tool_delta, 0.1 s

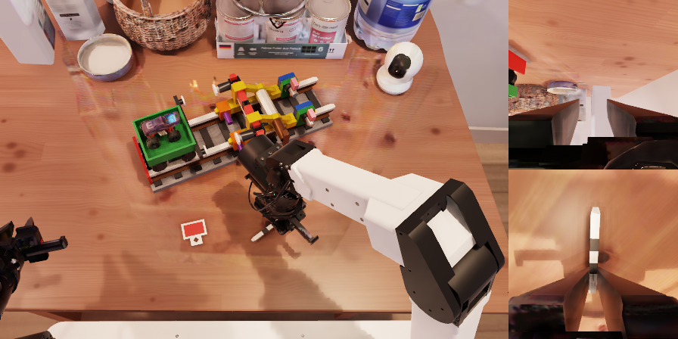R 65 767 269, 0 100 0, -64 -1 77, 7. L -349 634 210, -18 59 79, -97 0 -23, 28. Camera 784, 3 90 44, 100 -3 0

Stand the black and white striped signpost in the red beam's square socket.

R500501485499500500493 L500500500500500500499
